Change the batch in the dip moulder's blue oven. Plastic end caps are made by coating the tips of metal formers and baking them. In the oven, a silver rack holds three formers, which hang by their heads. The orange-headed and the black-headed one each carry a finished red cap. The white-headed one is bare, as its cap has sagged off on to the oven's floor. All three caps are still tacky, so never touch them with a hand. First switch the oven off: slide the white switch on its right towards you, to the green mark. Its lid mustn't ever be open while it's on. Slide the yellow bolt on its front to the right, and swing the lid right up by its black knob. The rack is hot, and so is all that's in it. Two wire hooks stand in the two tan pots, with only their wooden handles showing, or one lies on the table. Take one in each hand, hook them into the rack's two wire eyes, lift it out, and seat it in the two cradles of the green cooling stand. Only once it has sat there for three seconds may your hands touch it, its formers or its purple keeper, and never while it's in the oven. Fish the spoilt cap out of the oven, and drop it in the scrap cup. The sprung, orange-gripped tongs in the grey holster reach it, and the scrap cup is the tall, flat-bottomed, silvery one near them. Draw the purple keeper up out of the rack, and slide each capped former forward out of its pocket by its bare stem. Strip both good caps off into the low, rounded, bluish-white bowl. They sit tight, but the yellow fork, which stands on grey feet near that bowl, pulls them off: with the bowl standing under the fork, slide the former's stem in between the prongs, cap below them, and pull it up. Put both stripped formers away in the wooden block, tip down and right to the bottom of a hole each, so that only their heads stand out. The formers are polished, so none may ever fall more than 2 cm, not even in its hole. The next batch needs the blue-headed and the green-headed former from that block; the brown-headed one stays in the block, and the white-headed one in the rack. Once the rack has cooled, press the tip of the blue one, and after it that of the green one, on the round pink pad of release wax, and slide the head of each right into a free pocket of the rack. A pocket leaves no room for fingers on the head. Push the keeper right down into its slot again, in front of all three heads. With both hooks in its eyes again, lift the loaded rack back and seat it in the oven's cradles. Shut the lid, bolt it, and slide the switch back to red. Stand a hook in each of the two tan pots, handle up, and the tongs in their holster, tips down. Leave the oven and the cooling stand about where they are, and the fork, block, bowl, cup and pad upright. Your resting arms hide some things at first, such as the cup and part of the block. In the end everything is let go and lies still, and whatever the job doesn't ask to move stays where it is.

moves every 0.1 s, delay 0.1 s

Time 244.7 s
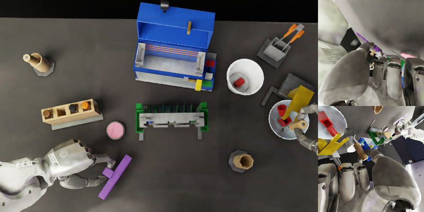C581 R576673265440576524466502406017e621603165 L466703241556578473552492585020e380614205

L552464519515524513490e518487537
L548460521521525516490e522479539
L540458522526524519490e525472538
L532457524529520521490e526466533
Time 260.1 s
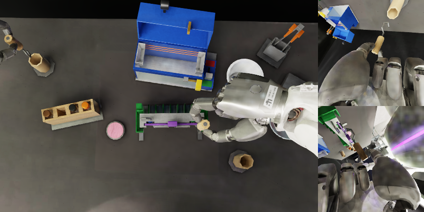C581 R518651263444577470551503414016e613607203 L411666316546583531453493588017e377607203

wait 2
L518499495498505498490e500500501
L563496477495518493490e501502502
L608490450492532487490e502504503
L625481425490541485490e502505504
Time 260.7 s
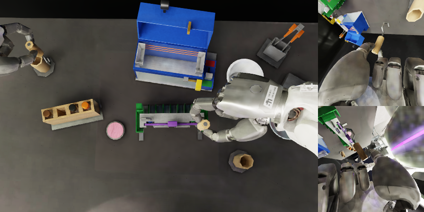C581 R518651263444577470551503414016e613607203 L437664305560579510479504598017e378608204

L615473410491542485490e503506504
L585472414493535488490e502505503
L548480442495523493490e501503502
L517492478498509497490e501502501
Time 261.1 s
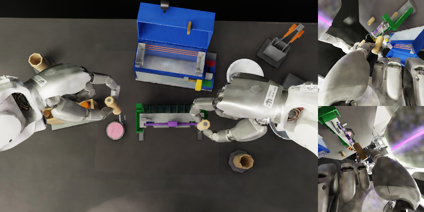C581 R518651263444577470551503414016e613607203 L475653272567567468531513594017e379610205

L503499496
hold
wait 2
L507500496505501504490e501498502
L523499487516504512490e502494506
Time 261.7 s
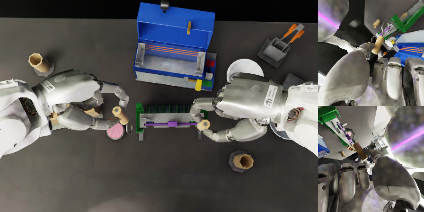C581 R518651263444577470551503414016e613607203 L477653270565569469533511594017e379609206

L532493482525505515490e503491509
L525490485521504509490e503492506
L510494494508502503490e501496503
L502499500
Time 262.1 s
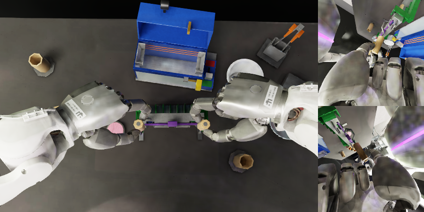C581 R518651263444577470551503414016e613607203 L487651264553584486538492592017e380607208

hold
hold
hold
R500506501500502500490 L500506501501495500490
R500511501499503501490 L500511501502492500490
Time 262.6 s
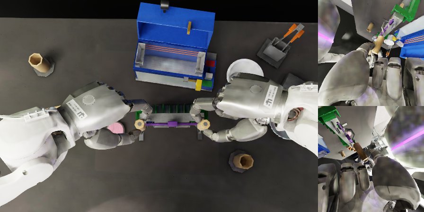C581 R518652263444577470550503414016e613608203 L487652265553584488535491593017e380607208

R500509500 L500509501501494500490
R501504505499502500490 L501505505500496500490
R501503509 L502504509
R500502508 L502503508500499500490
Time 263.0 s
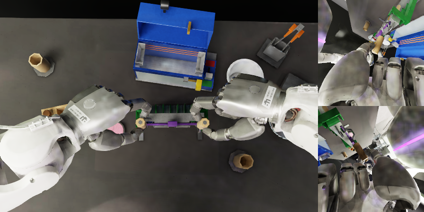C581 R519655265443577471548502412016e613609204 L487655267553584492529491595017e380608208

R500500507 L503500507
R500499507 L503499507
R500498507 L502498506
R500498507 L501499506
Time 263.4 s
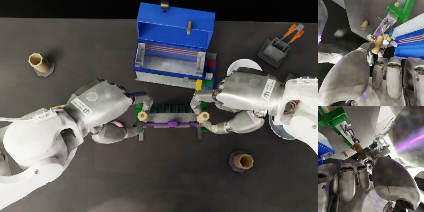C581 R519655268443577471548502412016e611609206 L488655270553584493528491596017e381609211

R499499504 L501499503
R499493500 L501493500
R500487500 L501488500
R500486501 L500487501
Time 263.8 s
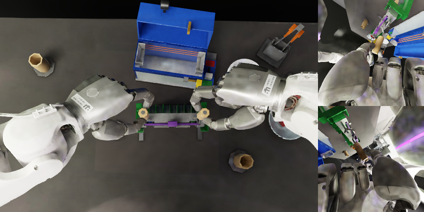C581 R519652269443577471548502412016e611608207 L489652270554584492528491595017e382608211

R500486500 L500486500
R500491500 L500492500
R500497500 L500498501
hold
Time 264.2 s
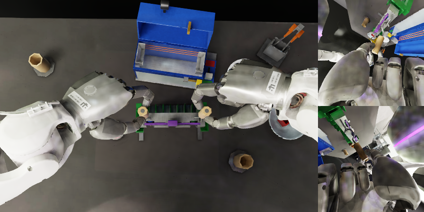C581 R519649269443577471548502412016e611607206 L489649271553584492528491595017e382607211

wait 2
R499494502 L500494501
R499488504 L500488503
R500486504500501501490 L500486504
R500488503 L500488504
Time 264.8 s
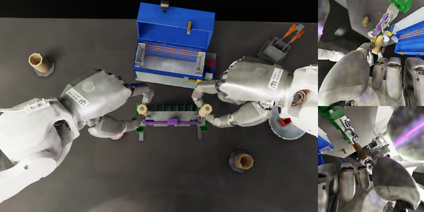C581 R519645270442576471547502412016e611606207 L489645272553584492528491595017e382606211

R500492506 L500492507
R500493510500501500490 L500494511
R500493511500502500490 L500493512
R500494511 L501493512
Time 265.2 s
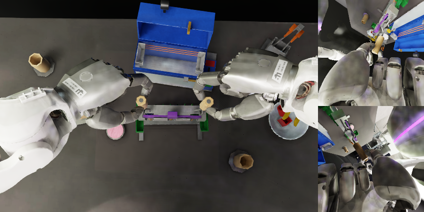C581 R519642274442576472546502411016e610605208 L488641276553584492528491596017e383605213

R499494511500502500490 L501494512
R499493511 L500494512
R500495508 L501495508
R500495508500501500490 L501495508
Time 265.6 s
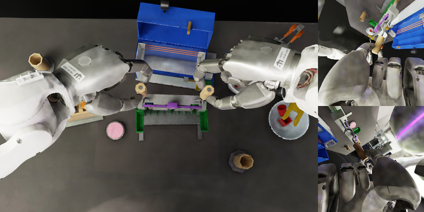C581 R519640278441576473544502410016e609605210 L488639281553584493528491596017e384605216

R499494510 L500494511
R499493511500502501490 L501493511
R500493510 L501493511
R500493511500501500490 L501493512
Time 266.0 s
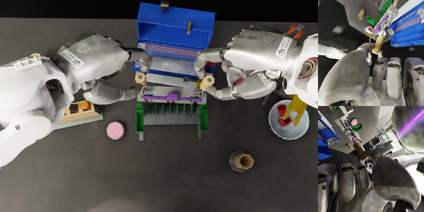C581 R519637283440576474542502409016e607604213 L488637286553584493528491596017e386604218

R499493511500502500490 L500493512
R499495508 L500495509
R500496509 L501496510
R500496511500501500490 L501496512501500500490
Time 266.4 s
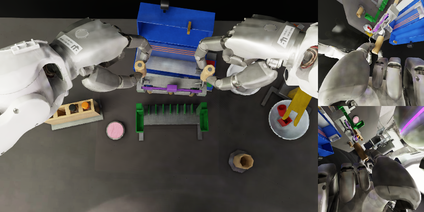C581 R519635287440576475540502408016e606604215 L488634291553584493528491596017e388603221

R499496512500502500490e495505506 L501495512
R499495512e494505506 L501495513
R500497511499502500490 L501496513
R500496512 L501496512
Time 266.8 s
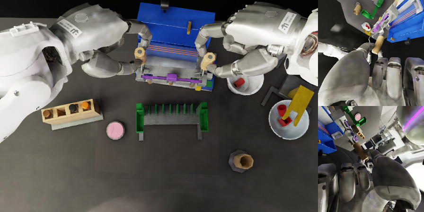C581 R519633292439576477537501407016e603605218 L488633296553584493528490596017e391603223

R500497509 L500497509
R499499509500501500490 L500499510
R499500511 L501500512
R500500511500502500490 L501500512
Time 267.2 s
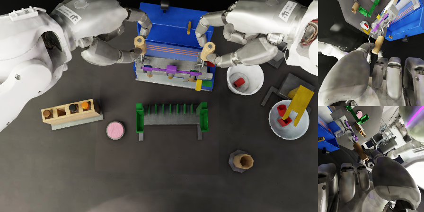C581 R518633297439576477536501407016e601605220 L488632301553584493528490596017e393603226

R500500510 L501500511
R500500509 L501500509
R499500508500501500490 L500500508
R499500507 L500500508
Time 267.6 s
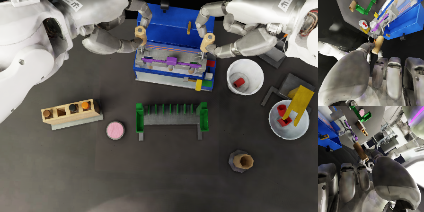C581 R518633301438576479534501406016e599605222 L488632306553584493528490596017e395603228

R500500506 L501501507
R500500506500501500490 L501501506
R499500504 L500500504
R499500504 L500500504
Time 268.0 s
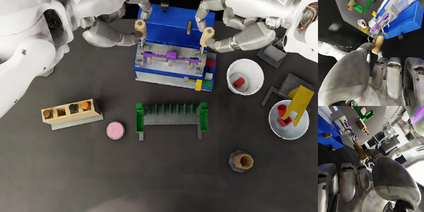C581 R518633303438576479533501406016e597605224 L488632308553584493528490596017e397603230

R500499505 L500500505
R500500504 L501500504
R500500503500501500490e499506501 L501500504
R500500503e499506500 L500500504
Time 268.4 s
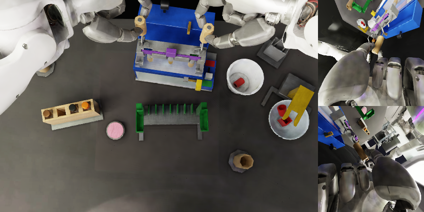C581 R518633305438576480532501405016e596605225 L489632310553584493528490596017e398603231

R500501503 L500500503
R500500503 L500500503
R500500503 L500500503
R500500503 L501500503
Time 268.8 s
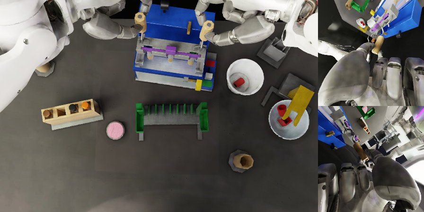C581 R518633306438576480532501405016e595606225 L488632312553584493528490596017e399603231

R500500503500501500490 L501500503
R499500503 L500500503
R499500503 L500500503
R500500503 L500500503
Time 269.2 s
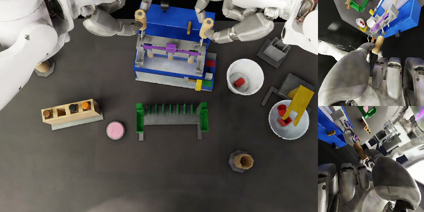C581 R518633308438576480531500405016e594606226 L489633313553584493528490596017e400602232

R500500503 L500500503
R500500502 L501500502
L501500501
hold
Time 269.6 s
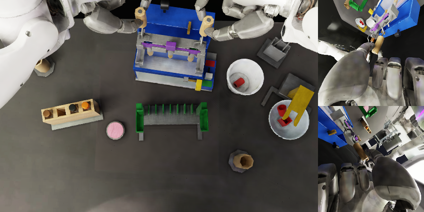C581 R518633308438576480531500405016e594606226 L489633314553584493528490596017e401603233

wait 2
R500506500 L500506500
R500512500 L500512500
R500514500500501500490 L500514500
R500510500 L500509500
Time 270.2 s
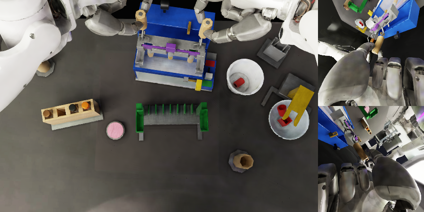C581 R518637308438576481530501405016e594607226 L489637314553584493528490595017e401604233

R500510500 L500509500
R500513500 L500513500
R500514500 L500514500
R500514500 L500513500
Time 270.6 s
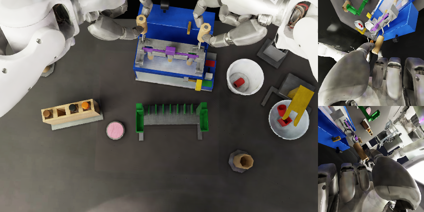C581 R518642308437576481530501405016e594609226 L489642314553584493528490595017e401606233

R500509500 L500509500
R500509500 L500510500
R500512500 L500512500
R500513500 L501512500
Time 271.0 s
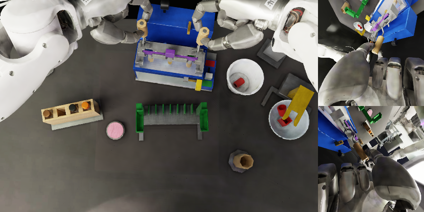C581 R518647308437576481530501405016e593611226 L489646314553584493528490595017e401607233

R500511500 L501511501
R500510500 L500510500
R500506500 L500506500
R500505500 L500505500
